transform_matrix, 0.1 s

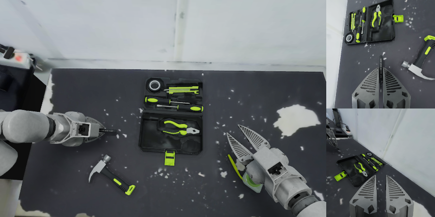R 499 -159 175, 77 29 -57, 53 -78 32, 33. L 534 293 72, 23 -27 -93, -97 5 -25, 11. Camera 330 56 808, 37 1 -93, 1 -100 -1
right matrix: 0.356 0.534 0.767 0.499 0.547 -0.784 0.292 -0.159 0.757 0.315 -0.572 0.175; gripper: 0.033
left matrix: -0.113 -0.966 0.233 0.534 -0.962 0.048 -0.268 0.293 0.247 -0.254 -0.935 0.072; gripper: 0.011

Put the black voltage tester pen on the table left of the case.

right matrix: 0.326 0.594 0.736 0.527 0.627 -0.718 0.302 -0.154 0.708 0.363 -0.606 0.177; gripper: 0.034
left matrix: -0.120 -0.966 0.230 0.528 -0.962 0.056 -0.266 0.302 0.244 -0.253 -0.936 0.049; gripper: 0.005
